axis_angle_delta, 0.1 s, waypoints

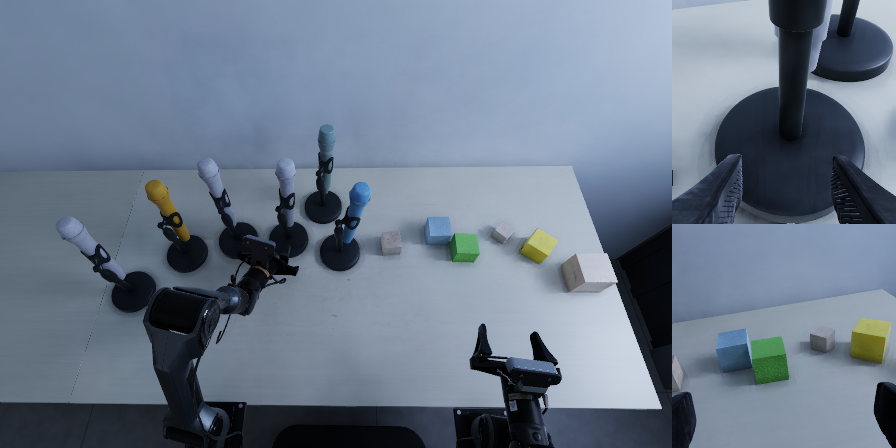R 178 -319 198, 97 -9 -20, -11 -99 -8, 100. L 433 197 53, 83 -23 -50, -28 -96 -1, 49. Camera 4 1 967, 48 4 -87, 2 -100 -3

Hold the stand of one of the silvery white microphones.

left position: 2.0 -1.0 -1.0; rotation: -0.32 0.14 0.94 0.7; gripper: 4.8
